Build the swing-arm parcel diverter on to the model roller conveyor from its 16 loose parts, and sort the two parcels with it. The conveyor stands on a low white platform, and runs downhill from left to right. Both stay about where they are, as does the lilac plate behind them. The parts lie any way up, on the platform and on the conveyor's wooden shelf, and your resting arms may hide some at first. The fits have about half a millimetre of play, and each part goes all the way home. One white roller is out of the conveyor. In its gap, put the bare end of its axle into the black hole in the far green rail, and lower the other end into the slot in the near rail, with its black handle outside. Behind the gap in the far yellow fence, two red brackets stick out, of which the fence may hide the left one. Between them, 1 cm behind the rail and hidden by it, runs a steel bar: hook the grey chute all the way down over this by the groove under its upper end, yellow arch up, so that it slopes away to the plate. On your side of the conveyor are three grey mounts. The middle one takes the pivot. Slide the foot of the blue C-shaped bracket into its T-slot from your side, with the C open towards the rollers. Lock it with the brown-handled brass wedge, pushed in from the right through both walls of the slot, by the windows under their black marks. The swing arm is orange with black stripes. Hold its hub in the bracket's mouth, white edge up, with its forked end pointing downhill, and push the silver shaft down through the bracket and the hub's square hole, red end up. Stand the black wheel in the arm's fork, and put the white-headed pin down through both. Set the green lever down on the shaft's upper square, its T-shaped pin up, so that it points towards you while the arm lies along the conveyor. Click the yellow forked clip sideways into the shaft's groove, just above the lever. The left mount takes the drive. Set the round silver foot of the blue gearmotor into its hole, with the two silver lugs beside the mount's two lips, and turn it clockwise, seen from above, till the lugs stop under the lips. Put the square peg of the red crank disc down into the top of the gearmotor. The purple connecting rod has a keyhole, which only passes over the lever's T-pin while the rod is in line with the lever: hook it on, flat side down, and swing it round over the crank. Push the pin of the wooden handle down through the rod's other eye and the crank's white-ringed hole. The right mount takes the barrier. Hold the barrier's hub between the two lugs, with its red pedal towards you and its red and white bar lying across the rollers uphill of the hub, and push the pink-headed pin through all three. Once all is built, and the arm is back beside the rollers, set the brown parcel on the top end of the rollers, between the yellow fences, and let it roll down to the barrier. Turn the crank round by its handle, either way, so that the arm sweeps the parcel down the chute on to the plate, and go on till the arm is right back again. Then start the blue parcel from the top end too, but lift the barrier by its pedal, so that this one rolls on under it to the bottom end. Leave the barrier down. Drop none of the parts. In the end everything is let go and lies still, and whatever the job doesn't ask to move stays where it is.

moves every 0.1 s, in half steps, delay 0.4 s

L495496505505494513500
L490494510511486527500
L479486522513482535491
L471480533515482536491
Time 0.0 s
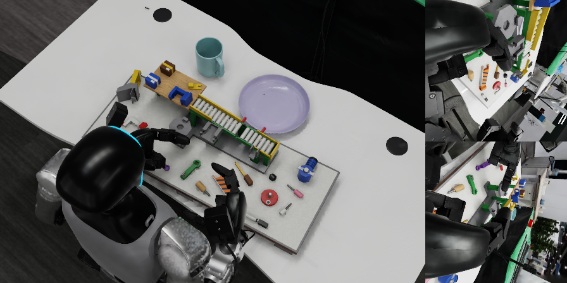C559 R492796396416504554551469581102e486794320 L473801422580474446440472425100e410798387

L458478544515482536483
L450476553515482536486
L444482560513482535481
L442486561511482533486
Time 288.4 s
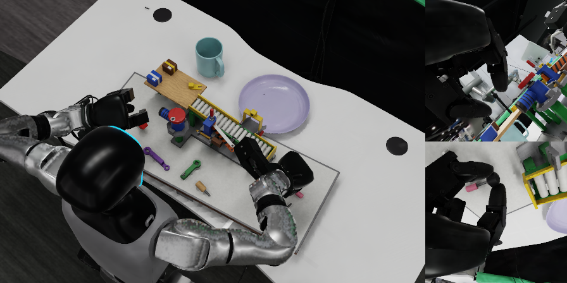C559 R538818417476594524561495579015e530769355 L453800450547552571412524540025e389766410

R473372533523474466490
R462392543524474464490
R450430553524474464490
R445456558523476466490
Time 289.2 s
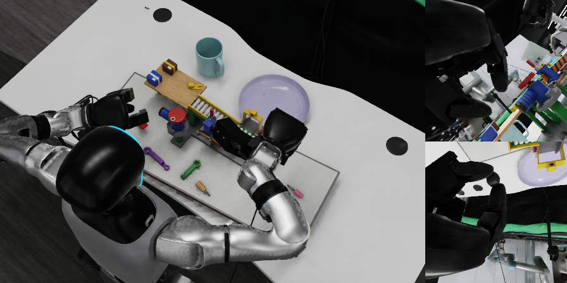C559 R528783424498593537526465590014e533754354 L453800450547552571412524540025e389766410

R482480537521492480490
R487478532518492483490
R489476530518492483490
R492474527518490483490
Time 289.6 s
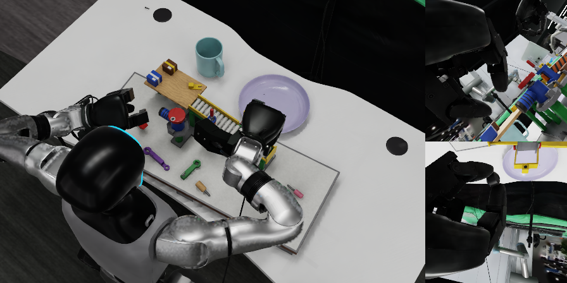C559 R521785430503591541514459590014e532756361 L453800450547552571412524540025e389766410

R491476525520490484490
R491474525520490484490
R489474524519490486490
R489478522517490487490
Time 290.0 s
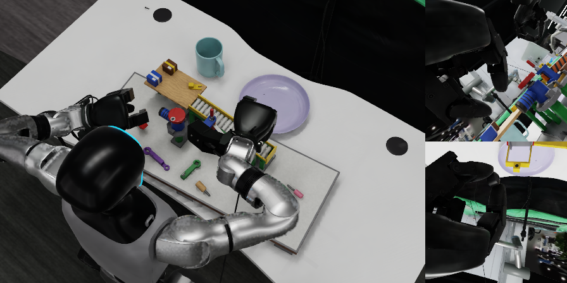C559 R518787433509589544507456589014e530758365 L453800450547552571412524540025e389766410

R492474521517492489490
R496472518514494491490
R499470514513496495490
R499468514513496495490
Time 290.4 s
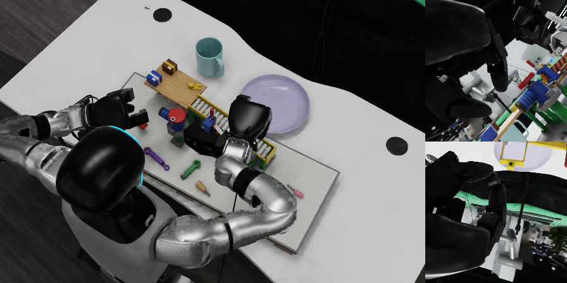C559 R516788436513587548499452588014e530759367 L453800450547552571412524540025e389766410

R499468514515496497490
R499468512515498497490
R500474510511498498490
R501482506507500497490
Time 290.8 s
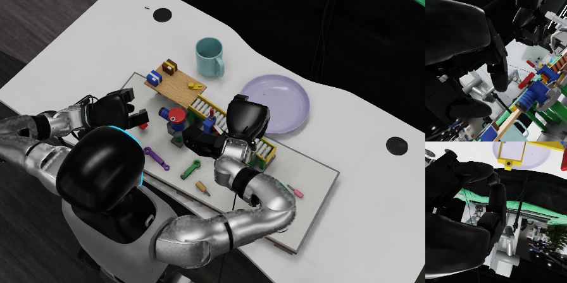C559 R516789436514586548497452587014e529759368 L453800450547552571412524540025e389766410

R499490504
R500496500
hold
hold
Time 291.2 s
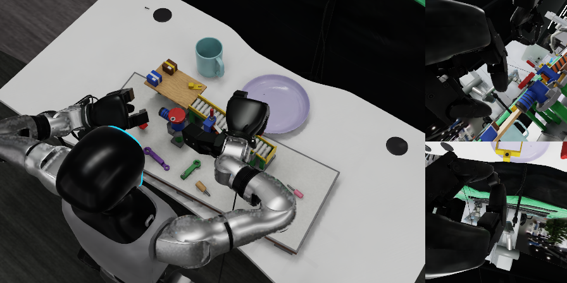C559 R516785438514584553495447585014e529758368 L453800450547552571412524540025e389766410

hold
Re500500498
R498504500e500504498
R498510498496498499490e501508496
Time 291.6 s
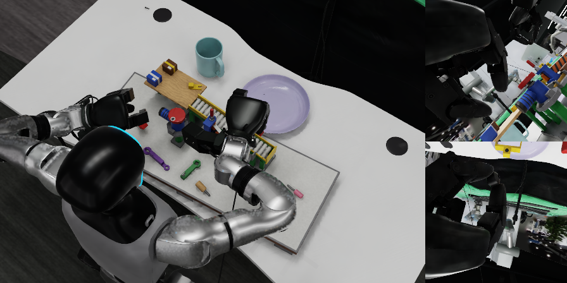C559 R516784438514583554494446584014e529758368 L453800450547552571412524540025e389766410

R499516496494496499490e501514494
R497522493490496498490e502518492
R500524490491496496490e500522490
R501526488489498494490e500526490
R499528487489496492490e499528487
